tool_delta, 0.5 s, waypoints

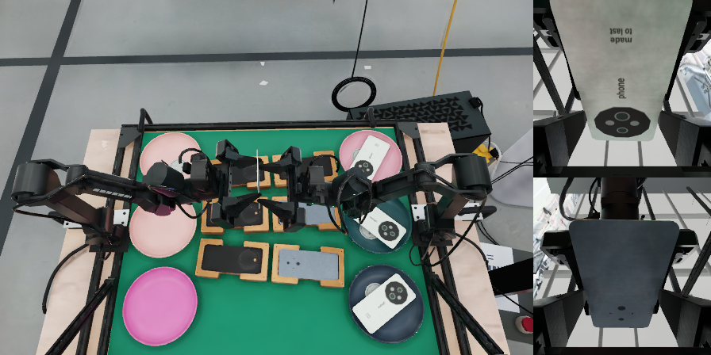R -22 665 297, -90 -43 -2, 2 1 -100, 73. L -33 633 297, 91 -41 -1, 1 0 100, 73. Camera 989, -2 91 42, 100 2 0

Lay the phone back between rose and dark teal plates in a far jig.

R500500500500500500459 L500500501500500500506
